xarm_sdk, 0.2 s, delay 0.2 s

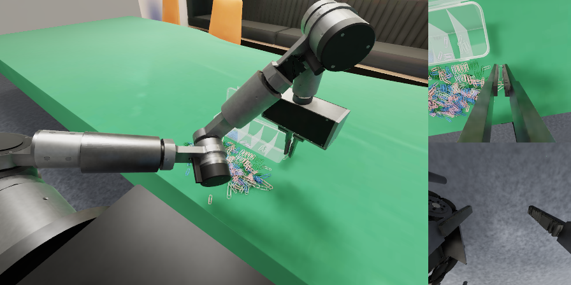R 180 -378 -498, 10 -5 -99, 5 -100 6, 92. L 532 70 97, 20 -5 -98, -24 -97 0, 7. Base. Head 35 42. Camera 130 32 447, 61 43 -67, 57 -82 0
right.set_servo_cartesian([179.6, -378.4, -497.6, 176.7, -5.3, 3.1])
right.set_gripper_position(850)
left.set_servo_cartesian([531.8, 69.6, 96.7, 179.9, -11.6, -13.8])
left.set_gripper_position(67)
base.move(0.0, 0.0, 0.0)
head.move(35.1, 41.9)

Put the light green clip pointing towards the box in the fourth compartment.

right.set_servo_cartesian([179.6, -378.4, -497.8, 176.7, -5.3, 3.0])
left.set_servo_cartesian([531.5, 69.6, 98.7, 180.0, -11.3, -12.8])
left.set_gripper_position(28)
head.move(34.9, 41.9)
